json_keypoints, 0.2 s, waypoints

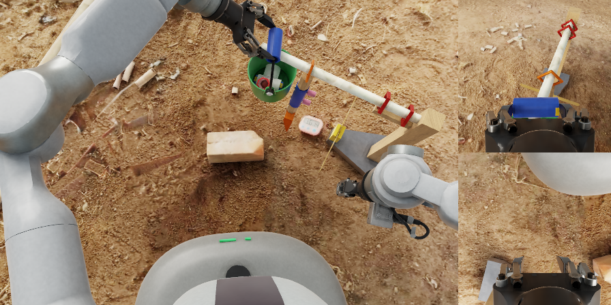R 290 -275 304, 7 -1 -100, 21 98 0, 54. L 611 -84 465, -8 -70 -71, -99 12 0, 72. Camera 148 25 1255, 26 0 -97, -2 -100 0
{"right": {"points": [281.8, -273.2, 423.3, 282.2, -311.0, 303.5, 297.4, -238.5, 303.6]}, "left": {"points": [620.2, 0.9, 549.8, 565.3, -78.2, 464.8, 656.2, -88.8, 465.3]}}

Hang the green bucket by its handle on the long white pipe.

{"right": {"points": [281.5, -272.9, 423.4, 281.9, -311.4, 303.6, 297.4, -237.8, 303.7]}, "left": {"points": [620.3, 0.8, 550.0, 553.0, -76.9, 465.0, 668.7, -90.4, 465.6]}}
